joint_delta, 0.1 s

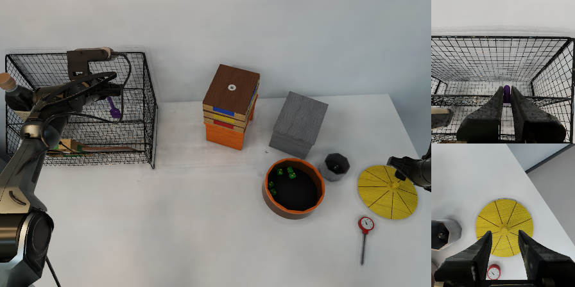R joints -32 89 -55 0 37 -1, 300 -476 112, 31 -19 -93, -51 -86 0, 40. L joints -1 108 -91 -7 27 4, 546 277 214, 74 -2 -67, -3 -100 0, 10. Camera 25 15 792, 50 -3 -87, -5 -100 0

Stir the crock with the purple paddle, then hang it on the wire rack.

R500500500500500500499 L500500501500500500490
